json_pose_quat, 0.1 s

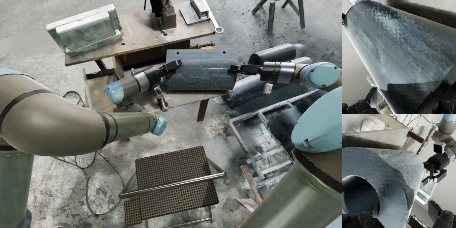R 727 -235 144, 23 95 -19, -56 29 78, 77. L 742 7 134, 70 -66 -27, 22 56 -80, 79. Camera 206 -56 730, 44 9 -89, 9 -99 -5
{"right": {"position": [0.727, -0.235, 0.144], "rotation": [0.276, -0.160, 0.755, 0.572], "gripper": 0.077}, "left": {"position": [0.742, 0.007, 0.134], "rotation": [0.393, -0.089, 0.791, -0.460], "gripper": 0.079}}

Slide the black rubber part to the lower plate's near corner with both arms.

{"right": {"position": [0.724, -0.234, 0.145], "rotation": [0.276, -0.161, 0.755, 0.572]}}
